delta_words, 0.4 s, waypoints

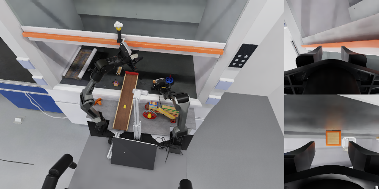R 140 1072 882, -28 42 86, -95 -1 -30, 58. L -16 593 696, 80 18 58, -51 -31 80, 42. Camera 1108, 1 82 58, 100 -1 0

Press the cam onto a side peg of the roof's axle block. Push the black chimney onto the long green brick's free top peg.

R left 1 up 5 tipaway 1 close 1 L left 42 up 53 away 13 tipaway 5 ccw 7 tipright 10 close 1
